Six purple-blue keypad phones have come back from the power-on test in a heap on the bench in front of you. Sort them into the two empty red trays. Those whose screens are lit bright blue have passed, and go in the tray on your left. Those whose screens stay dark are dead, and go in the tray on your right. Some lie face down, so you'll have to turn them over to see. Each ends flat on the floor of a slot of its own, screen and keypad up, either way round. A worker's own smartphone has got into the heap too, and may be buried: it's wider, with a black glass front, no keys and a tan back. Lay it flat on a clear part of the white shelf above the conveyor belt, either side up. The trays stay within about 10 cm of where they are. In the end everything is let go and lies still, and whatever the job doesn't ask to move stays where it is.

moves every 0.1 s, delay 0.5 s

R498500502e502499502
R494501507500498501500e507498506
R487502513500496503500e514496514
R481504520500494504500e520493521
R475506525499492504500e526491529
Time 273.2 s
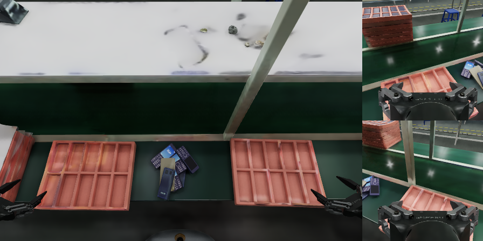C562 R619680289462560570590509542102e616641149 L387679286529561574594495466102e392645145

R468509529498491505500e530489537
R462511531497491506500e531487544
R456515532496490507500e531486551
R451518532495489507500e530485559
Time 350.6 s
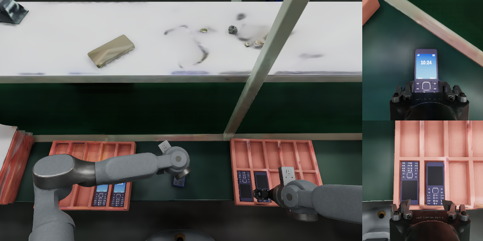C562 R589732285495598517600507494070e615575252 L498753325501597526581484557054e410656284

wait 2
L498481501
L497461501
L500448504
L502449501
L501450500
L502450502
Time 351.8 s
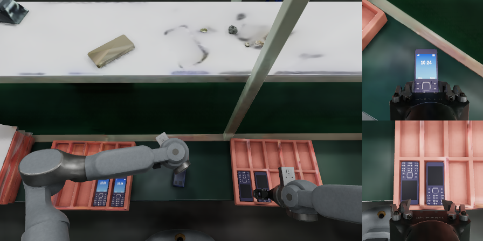C562 R589732285495598517600507494070e615575252 L496728325500597525581485557054e407646285

hold
hold
hold
hold
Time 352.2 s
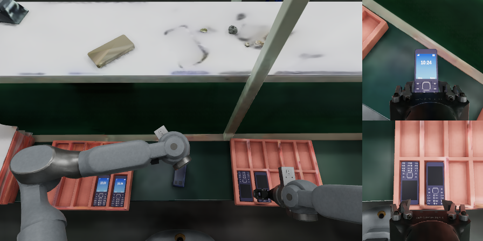C562 R589732285495598517600507494070e615575252 L497723326501597526581484557054e407643286

L497501502e498499499
L488503510503501500490e489502493
L475507519506502499490e476505484
L462511523508503498490e465507474
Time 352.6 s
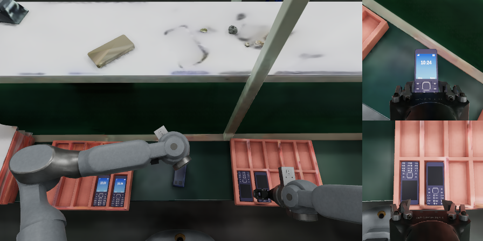C562 R589732285495598517600507494070e615575252 L497723326501597525581484557054e405642286

L451512524509505499490e458508464
L441513520510506500490e454506455
L433514513510507501490e452503446
L426515502509509503490e452498438
L423515489507511505490e455491432
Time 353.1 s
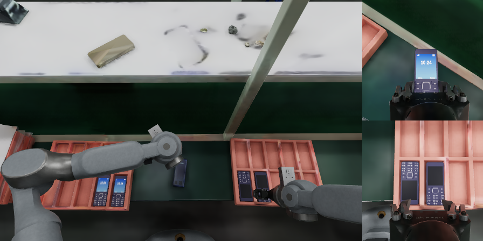C562 R589732285495598517600507494070e615575252 L488726333504594533582478553054e397643279

L423515474504512506490e461484428
L425515460501513507490e468477426
L429514447498513508490e476471428
L434512438494513508490e484466432
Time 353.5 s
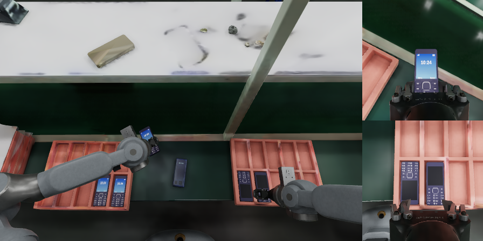C562 R589732285495598517600507494070e615575252 L457732341507587548589473537054e376643256

L441509432491512508490e491464438
L447507430490510508490e497464445
L457505433490509507490e502466454
L466502442490507505490e504470464
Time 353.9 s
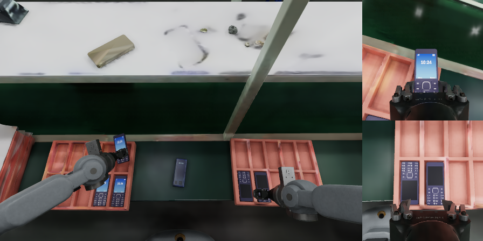C562 R589732285495598517600507494070e615575252 L428737328506587549596481521054e364636231

L476499457492504503490e505477475
L486499474496502502490e503486486
L496499490e501494494
L501499498
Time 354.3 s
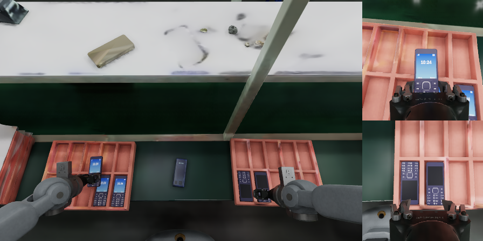C562 R589732285495598517600507494070e615575252 L403741299502594535600496505054e360621208

hold
hold
hold
L502504498
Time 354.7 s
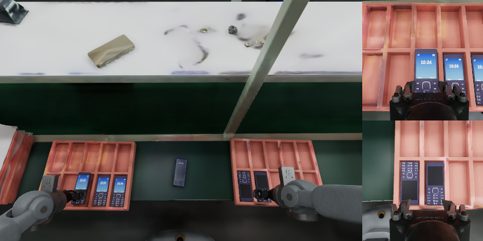C562 R589732285495598517600507494070e615575252 L397741290500595530600499503054e361615201

L503508496499500500490
L503511496
L500511499
L498509501
L499506502
L499503502
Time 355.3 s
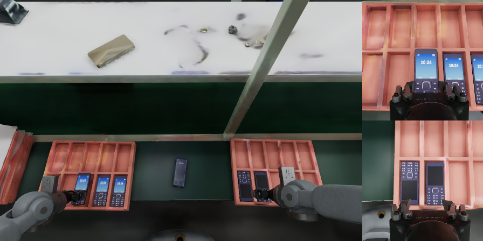C562 R589732285495598517600507494070e615575252 L398742289500595530600499502054e361615201

hold
L499501499500500500514
L500501499500500500510
L500501499499500500508
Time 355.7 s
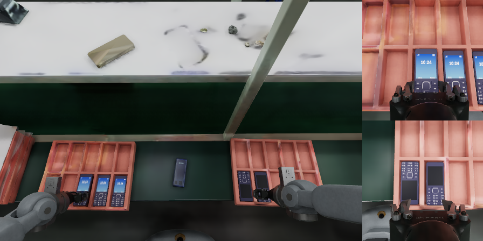C562 R589732285495598517600507494070e615575252 L398745290500596529600499503054e360617203

hold
hold
hold
hold
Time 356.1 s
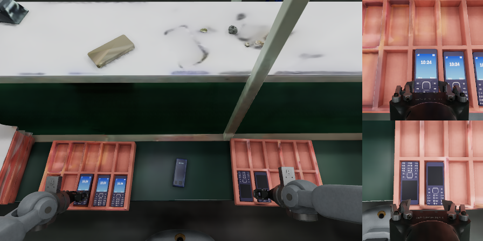C562 R589732285495598517600507494070e615575252 L398746290500596529600499502062e360617204

hold
hold
L501491499500500500508
L502482497500500500508
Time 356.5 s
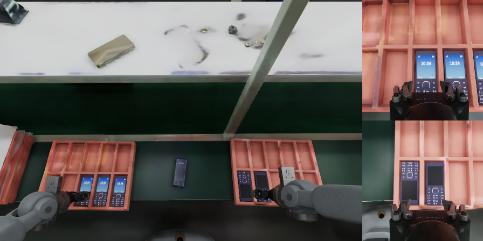C562 R589732285495598517600507494070e615575252 L398746290500596529600499502062e360617203

L509476490501500500506
L516475482
L522473476e508473481
L523470475e510470481
L515482484
L508494494
hold
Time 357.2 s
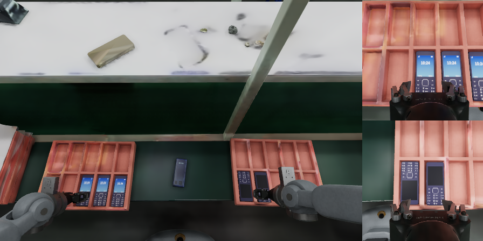C562 R589732285495598517600507494070e615575252 L400738285500596529600500503070e362612198

hold
hold
hold
L504502503500500499500e498505503
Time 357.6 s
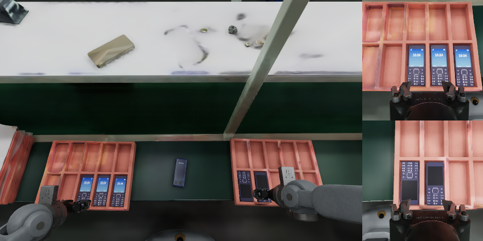C562 R589732285495598517600507494070e615575252 L406730279500596529600499502070e364605193

L517507511500499497500e493520512
L534514521499500495500e488538527
L548516528499502495500e487548542
L553513531498504497500e491548554
L553508529498506500500e497540562
L546504525498508502500e502530561
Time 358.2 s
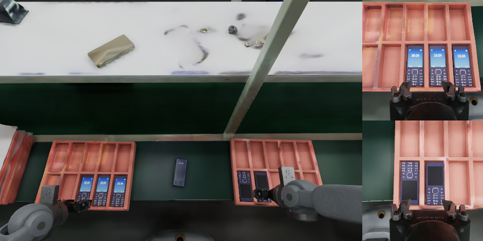C562 R589732285495598517600507494070e615575252 L408731281501596529600498503070e363610197

L535501518498508503500e506518551
L519500512499505503500e505508533
L507500505e502502514
hold
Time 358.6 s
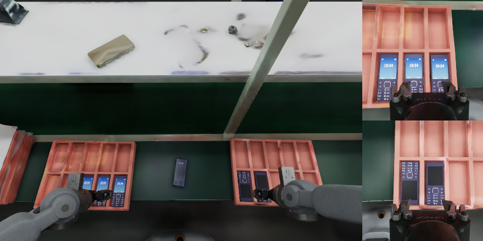C562 R589732285495598517600507494070e615575252 L429736292506596526600494499070e360625214

hold
hold
hold
L503502502e501501504
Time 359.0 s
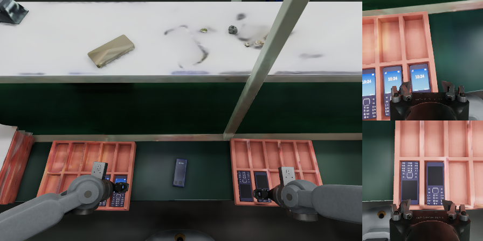C562 R589732285495598517600507494070e615575252 L439736296505597525600497491070e362632229

L512504506e504505515
L524507512500500498500e508508529
L535511516e513511542
L543513520499500498500e520514552
L552514519e528514559
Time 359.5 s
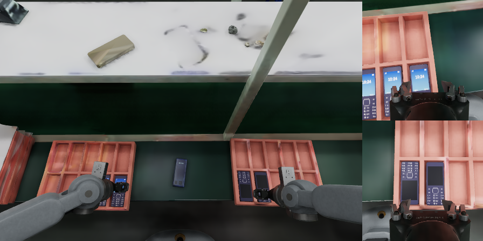C562 R589732285495598517600507494070e615575252 L440736296505597524600497492070e363632232

L555514519e535513562
L558514515499501500500e543511562
L558513512e548508558
L555512509500500503500e552506553
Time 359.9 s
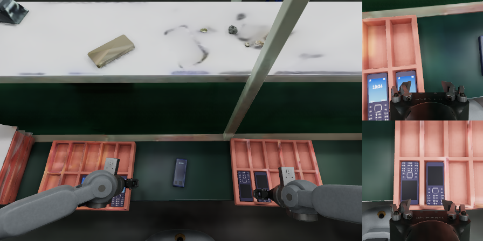C562 R589732285495598517600507494070e615575252 L457741303508597524599494492070e371637250

L551510505500501504500e554504547
L545507502501501503500e550501537
L535505502501500503500e543499528
L526504499e534499520
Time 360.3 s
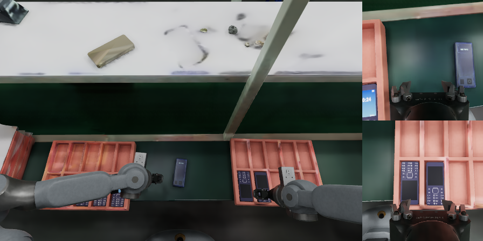C562 R589732285495598517600507494070e615575252 L478745307509597522599493492070e386641270

L515502501501500502500e521499511
L505501501e509500504
hold
hold
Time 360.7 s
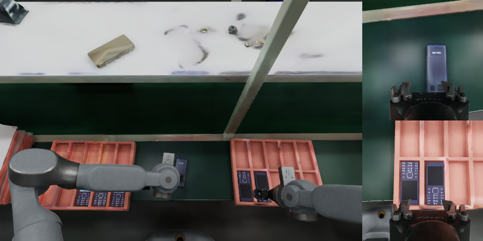C562 R589732285495598517600507494070e615575252 L498749306505597523600498491070e405642285

hold
hold
L500502501
L500503502
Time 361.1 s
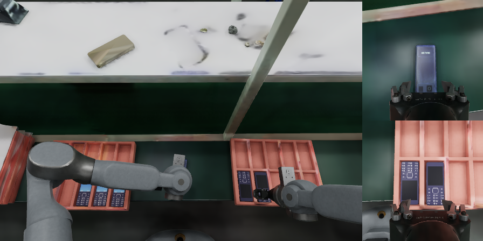C562 R589732285495598517600507494070e615575252 L501749307503597524600499491070e413642289

L501504503
L501504503
L500504503
L500504503
L500504503
L500505503
L500505503
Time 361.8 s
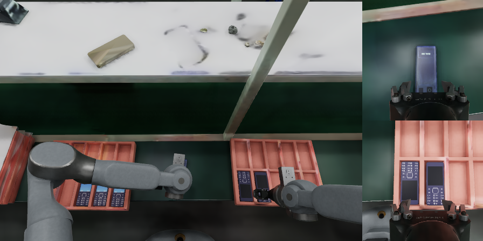C562 R589732285495598517600507494070e615575252 L502750307503597524600499491070e413642289

L500505502e503498502
L501504502e503497502
L500503503
L500504503
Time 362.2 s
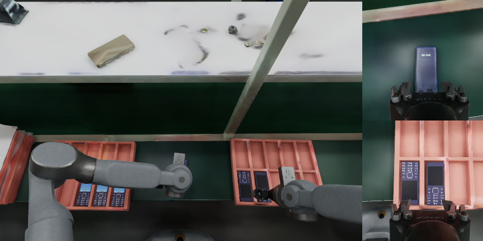C562 R589732285495598517600507494070e615575252 L502752309503597524600499491070e414643289

L500505502
L500505501
L500505501
L500505502
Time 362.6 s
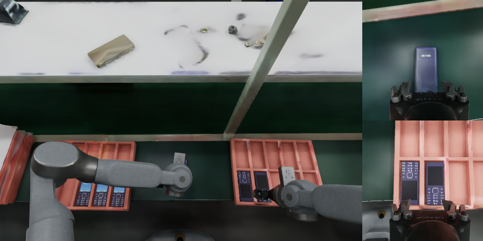C562 R589732285495598517600507494070e615575252 L502753309503597524600499491070e414643290

L500505501
L500503501500500500460
L500502500500500500460
L500501500500500500460
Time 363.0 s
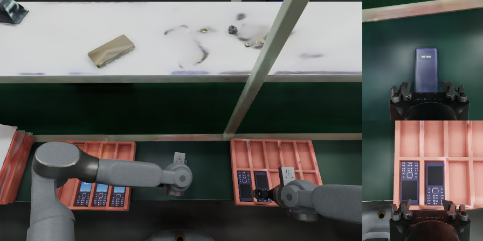C562 R589732285495598517600507494070e615575252 L502755310503597524600499491070e415644290

L500500500500500500460
L500500500500500500460
L500500500500500500460
hold
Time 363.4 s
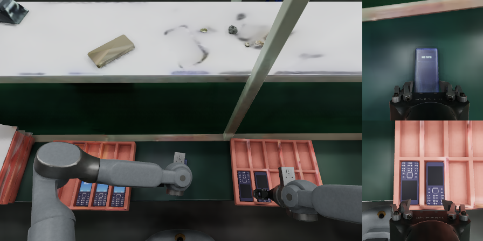C562 R589732285495598517600507494070e615575252 L502756311503597524600499492054e415644290

hold
hold
hold
R496498501501499502506 L500494500
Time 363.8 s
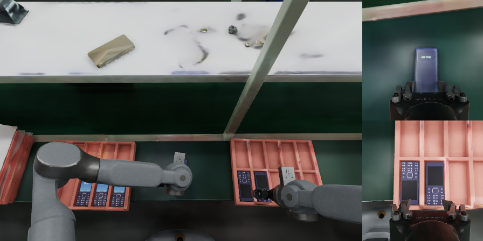C562 R589732285494598517600507494071e616575251 L502756311503597523600499492054e415644290

R493495503502498504506 L500488500
R492494503502498504500 L501483501
R493495503502498504500 L502483501
R494497502501499503500 L502488501
R495496501501499503500 L502487501501502498490
R492494503502498504500 L501485502502502496490
R492494503502498504500 L501483503502502495490
R492495503502498505500 L501483501502502496490
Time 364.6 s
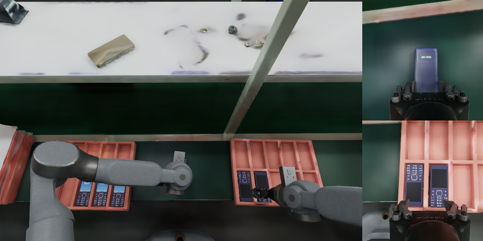C562 R586730287489597520599512497076e617574249 L502752310502597523600500492054e414642290

R492495503502498505500 L502482502502502496490
R493494504502499504500 L503482501502502496490
R493494504502499504500 L502483502502502496490
R483489507504496509500 L502477504504504491490
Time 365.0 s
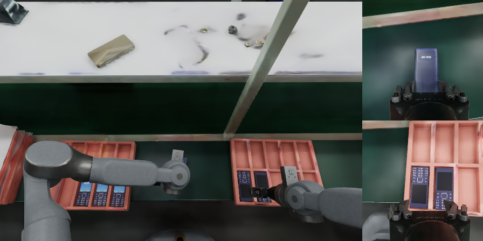C562 R582728288482596522598518500076e618574246 L501746311507597525599495490054e410639288

R474483511506494514500 L502470506507506486490
R473480514508494515500 L500468505508506484490
R473480514508494515500 L503471502507507483490
R472480513507494516500 L502472503507507484490
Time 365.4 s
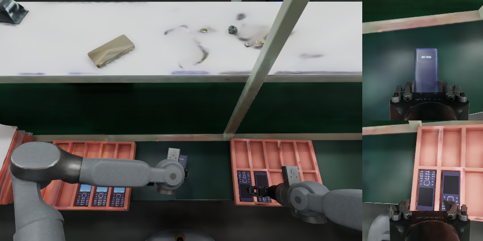C562 R579726290476594525597524503076e620574243 L502741311512596526599491488054e403636285

R473480515507494516500 L500472504507507484490
R474481515508494515500 L501473504507507484490
R473480515508494516500 L499475505507506484490
R471481514507493516500 L500475503506506484490
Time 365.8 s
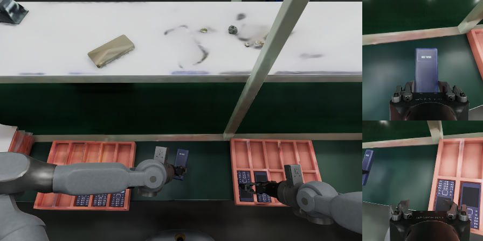C562 R567720295455584530589542516076e624577237 L503729314536587533593470477054e389633275

R472481515508493515500 L498476504506506485490
R472480515508494516500 L498475506507506485490
R472481514507494516500 L497475507507506484490
R472481514507494516500 L497475508507506484490
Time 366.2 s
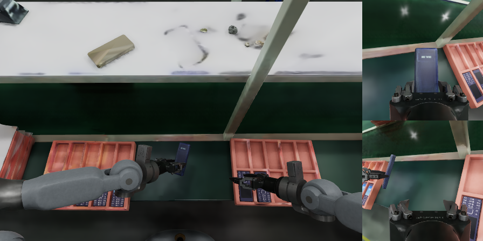C562 R555712301434567534575559530076e630584234 L504717316559572536580452465054e376632261

R472481514508493516500 L496476509507505485490
R472482514507493515500 L497475509507505484490
R472483514507493515500 L497474509508505484490
R471482513507493515500 L496475510508505485490
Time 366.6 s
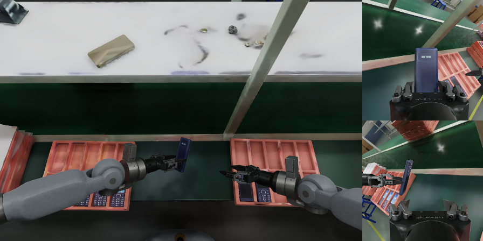C562 R541703308416543532554571546076e635596236 L504705317580550534560437451054e370633251

R472484512507493515500 L497475509507506485490
R471483513507493515500 L498475509507506484490
R471484513507493515500 L498475510507505484490
R470483513507493515500 L498476509507505485490
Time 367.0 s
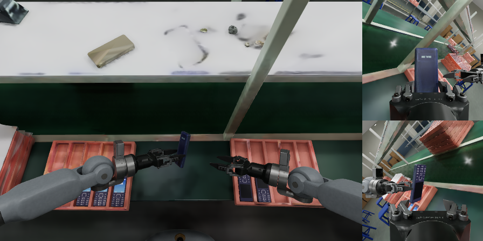C562 R530695313406522528535574558076e635605244 L504695319591529531542430442054e369634248

R471484513507493515500 L498475509508506485490
R476487511506495513500 L498479508506504487490
R481491509505496510500 L497484508505503490490
R490496505502498505500 L498491504503502495490
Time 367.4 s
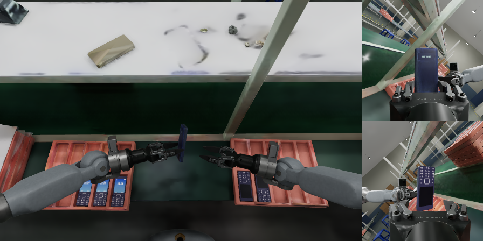C562 R518687319402498519512572568076e629614259 L503685321597504523519429432054e371638251

R496499503 L499497504
L499498502
L500497501
L501497501
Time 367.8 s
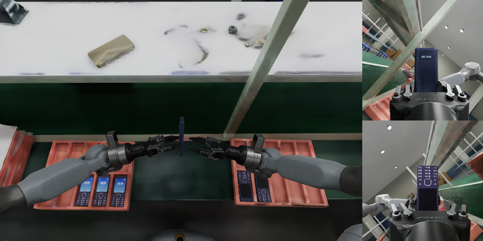C562 R507681324403478510492566575076e622623270 L502676323597483515500433426054e374642256

L501497500
L500498500
hold
hold
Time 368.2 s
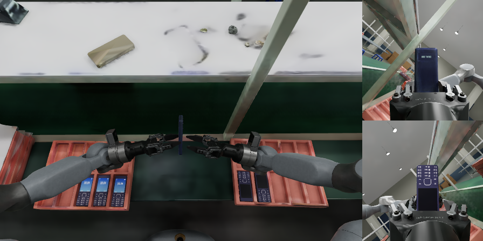C562 R506681324403477510492566575076e620624272 L502676323597482515500433426054e375643257

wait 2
R495494506
R489487512
R485482515502500500500
R485481515
R491489508501500500460
R497495503501500501460
R501500500500500500460
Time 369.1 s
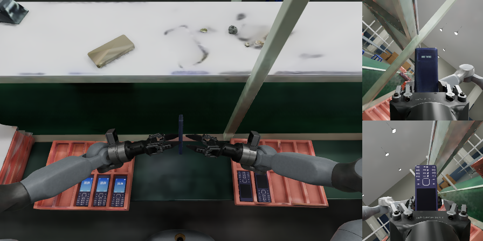C562 R504679326403477510492566574076e620624272 L502675323597482515499433425054e375643257

R500500499500500500460
R500500499500500500460
R500500499500500500460
hold
